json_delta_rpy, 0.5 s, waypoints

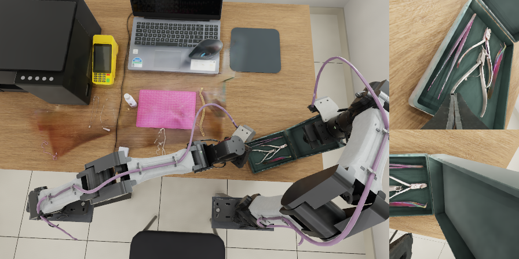R 248 -524 140, 1 -6 -100, 36 -93 6, 89. L 206 -329 28, 20 -77 -61, -57 -59 56, 0. Camera 89 -142 808, 23 1 -97, 4 -100 0

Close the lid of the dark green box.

{"right": {"position": {"x": -30.9, "y": 84.8, "z": 31.6}, "rotation": {"roll": 2.1, "pitch": 0.5, "yaw": -0.8}, "grip": 1.00}, "left": {"position": {"x": -5.8, "y": 22.4, "z": 31.7}, "rotation": {"roll": 2.0, "pitch": 0.5, "yaw": 0.1}}}
